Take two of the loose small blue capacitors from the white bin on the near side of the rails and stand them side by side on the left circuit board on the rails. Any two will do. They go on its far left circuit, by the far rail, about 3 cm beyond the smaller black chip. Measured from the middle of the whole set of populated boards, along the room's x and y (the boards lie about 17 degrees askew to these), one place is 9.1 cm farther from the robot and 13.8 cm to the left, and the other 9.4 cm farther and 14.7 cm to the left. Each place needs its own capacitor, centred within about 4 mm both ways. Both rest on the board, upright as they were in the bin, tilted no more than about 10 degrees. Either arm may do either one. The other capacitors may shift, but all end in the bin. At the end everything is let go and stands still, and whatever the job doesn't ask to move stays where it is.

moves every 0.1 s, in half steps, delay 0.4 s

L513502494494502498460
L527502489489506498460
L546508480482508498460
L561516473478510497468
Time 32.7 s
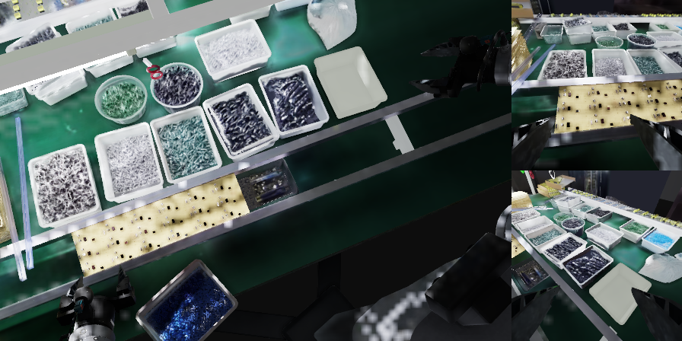C568 R587689387427557538545499589079e678655299 L420722282476559578595499530079e477642179

L559516476481508497480
L556520477482508498492
L562526474481508497500
L566530472479508496500
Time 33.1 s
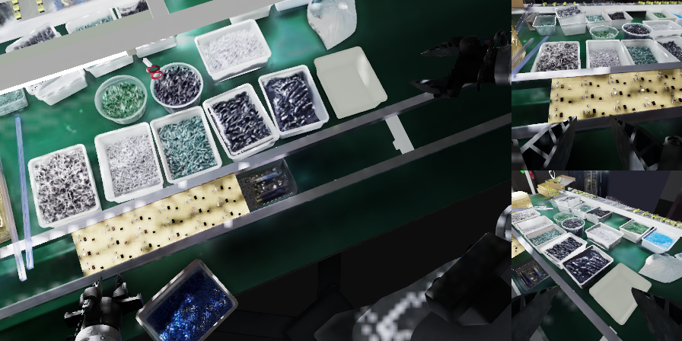C568 R587689387427557538545499589079e678655299 L427723279480566573597501526029e477638179

L565532473481510497500
L565534473481510497500
L565536471479508496500
L564536472481508497500
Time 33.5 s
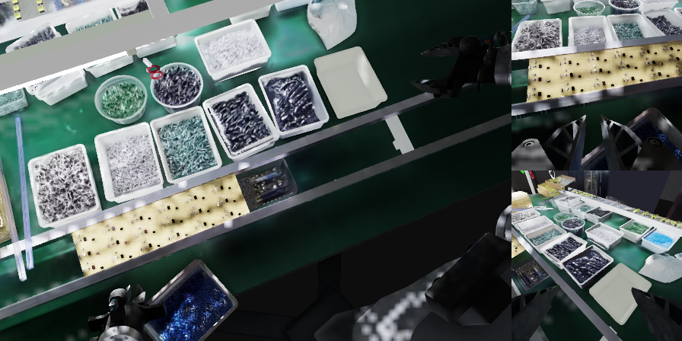C568 R587689387427557538545499589079e678655299 L439728274485575564598502520015e479632178

L562538474481510497500
L564538475481510497500
L539522487489504498500
L535520490491504496500
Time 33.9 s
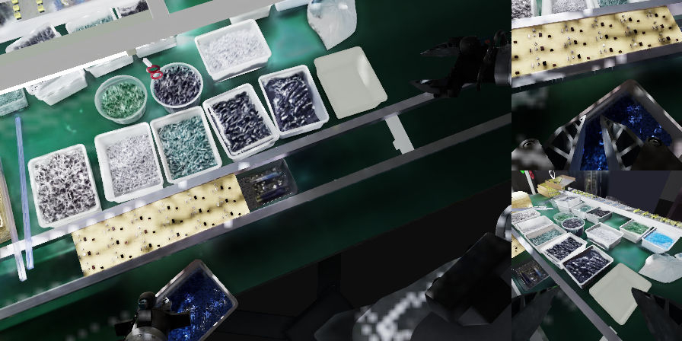C568 R587689387427557538545499589079e678655299 L451734269490584554599502514015e479630179

L536524485488506497500
L539524487488506497500
L531520489489504498500
L526514493492504497500
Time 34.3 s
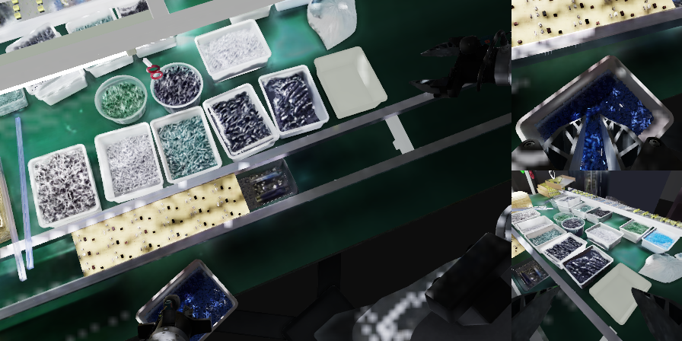C568 R587689387427557538545499589079e678655299 L461740265494589544600502509015e479631179

L519510496
L514510497496502499500
L513510494496504499500
L514508497497504498500
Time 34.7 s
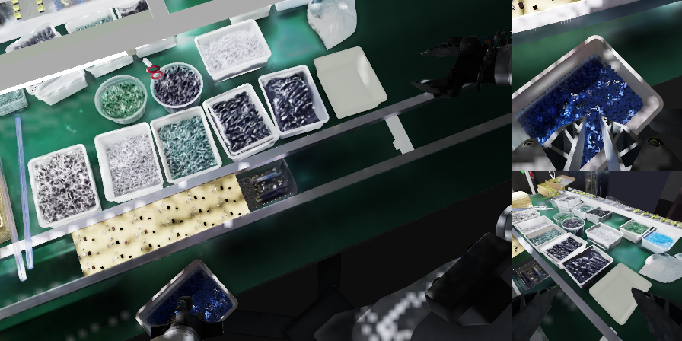C568 R587689387427557538545499589079e678655299 L467745262497593537600501506015e478634179

L515508495494502498500
L514508497
L513506499497502498500
L507504497
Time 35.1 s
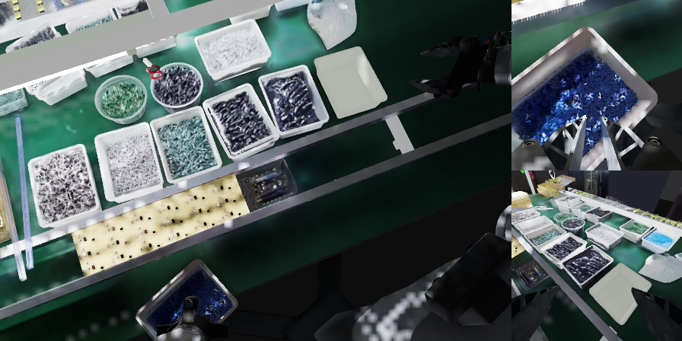C568 R587689387427557538545499589079e678655299 L470746261498594534600501504015e477635180

hold
hold
hold
L501512506
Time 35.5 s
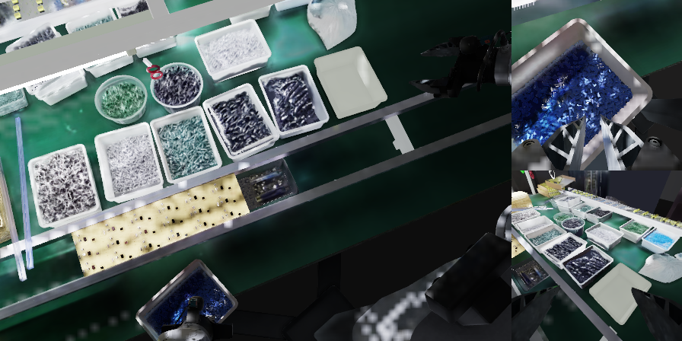C568 R587689387427557538545499589079e678655299 L472748260499595531600500502015e477637180

L501524513500502500500
L503528517
L505526515500502500500
L504522512
L502512508
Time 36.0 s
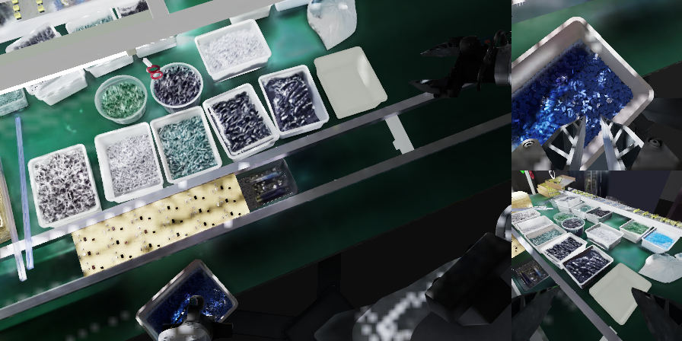C568 R587689387427557538545499589079e678655299 L472749261499595531600500502015e477639180

L501510506
L499512504
L502514504502502501500
L502510504
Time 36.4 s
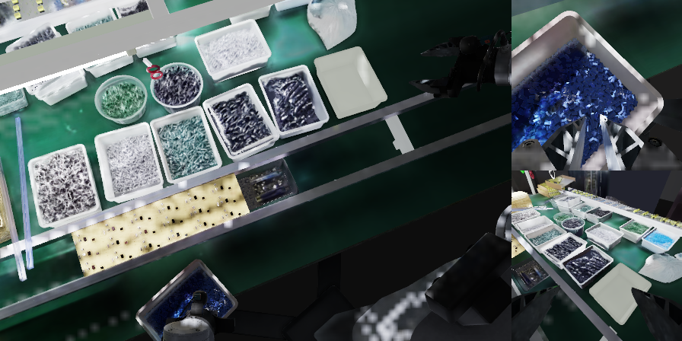C568 R587689387427557538545499589079e678655299 L473754263500595531600500500015e476647180

L503510502
L502508501
L503506499498500499495
L504504498498500499495
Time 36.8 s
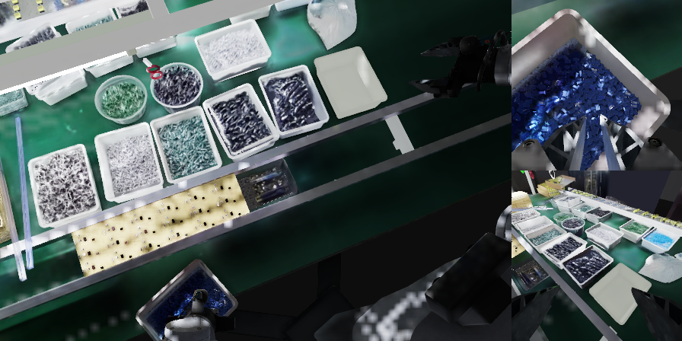C568 R587689387427557538545499589079e678655299 L473756264499595531600501500015e476650181

L503502499500500500495
L500500500500500500495
L502500501500500500495
hold
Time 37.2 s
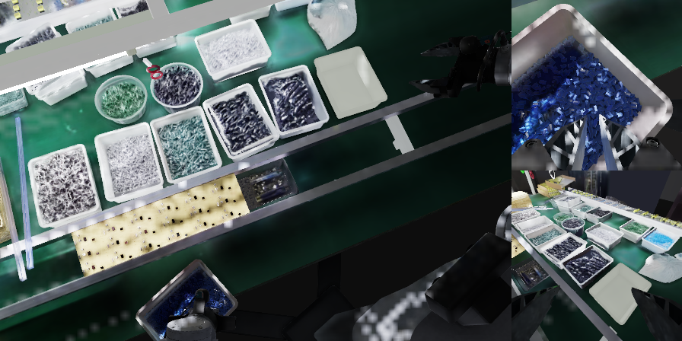C568 R587689387427557538545499589079e678655299 L473757265500595531600500500011e476651181

hold
hold
L500500500500500500507
L496484502
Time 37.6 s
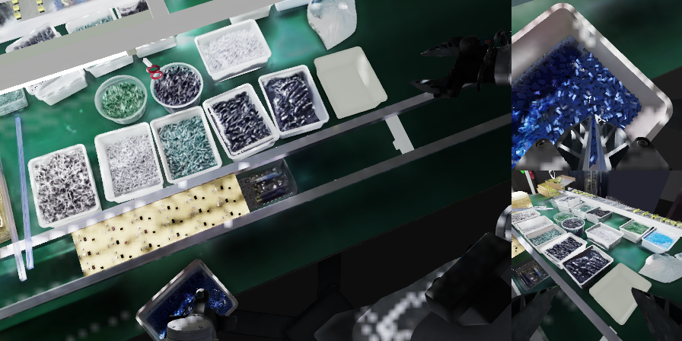C568 R587689387427557538545499589079e678655299 L473758265500595531600501500003e476651181

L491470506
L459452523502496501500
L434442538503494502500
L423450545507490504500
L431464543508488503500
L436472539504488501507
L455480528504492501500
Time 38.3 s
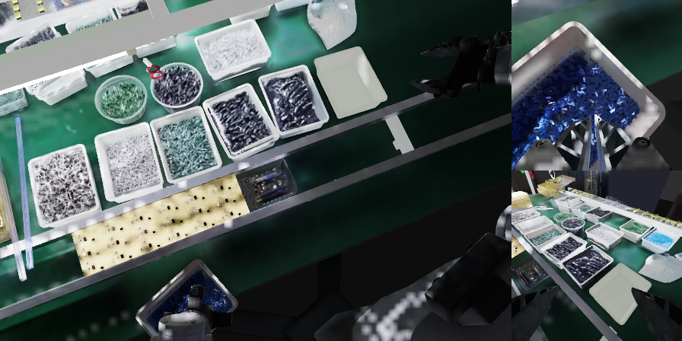C568 R587689387427557538545499589079e678655299 L470751267500595530600499501003e475650181

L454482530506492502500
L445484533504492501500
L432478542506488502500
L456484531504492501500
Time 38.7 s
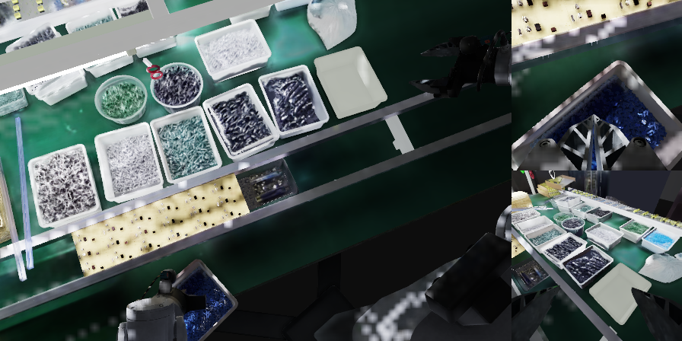C568 R587689387427557538545499589079e678655299 L457745274497594533600501508000e475655183

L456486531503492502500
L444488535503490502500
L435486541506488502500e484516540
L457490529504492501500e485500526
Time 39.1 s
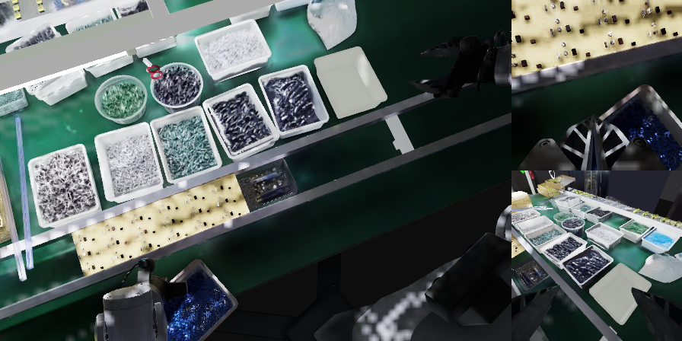C568 R587689387427557538545499589079e678655299 L447742280494593535599501514000e473661187

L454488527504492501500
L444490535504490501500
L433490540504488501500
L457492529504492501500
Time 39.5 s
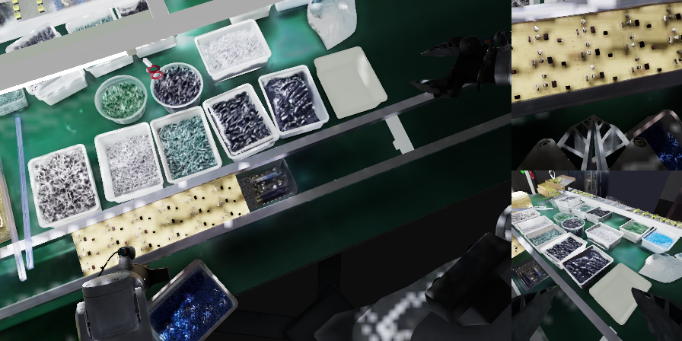C568 R587689387427557538545499589079e678655299 L437740286491593537598501520000e471666193

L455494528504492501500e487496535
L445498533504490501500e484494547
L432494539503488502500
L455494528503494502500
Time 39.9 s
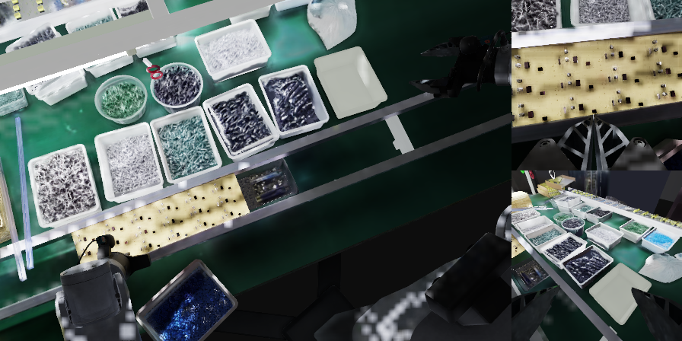C568 R587689387427557538545499589079e678655299 L426738292489592538596501526000e469668200

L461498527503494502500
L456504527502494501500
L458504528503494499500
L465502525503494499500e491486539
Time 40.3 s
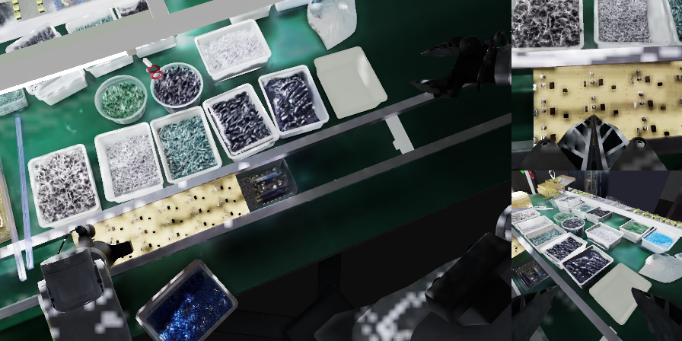C568 R587689387427557538545499589079e678655299 L416738298486591540595501532000e467668209

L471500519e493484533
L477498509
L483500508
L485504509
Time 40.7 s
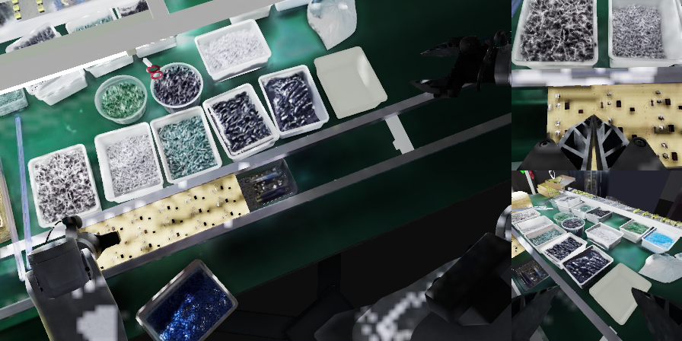C568 R587689387427557538545499589079e678655299 L408739303484590541593500536000e465669216

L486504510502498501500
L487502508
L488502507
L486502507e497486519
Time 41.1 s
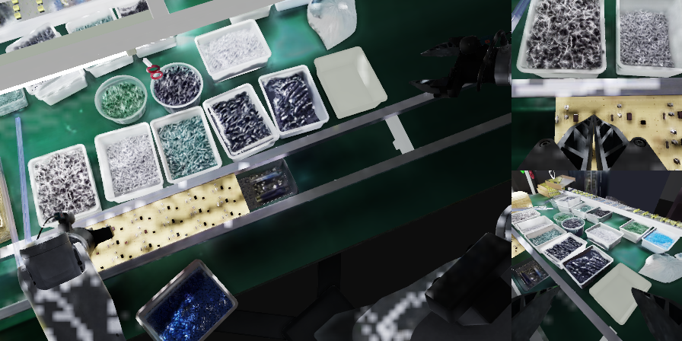C568 R587689387427557538545499589079e678655299 L404739306484590541593500537000e465667222

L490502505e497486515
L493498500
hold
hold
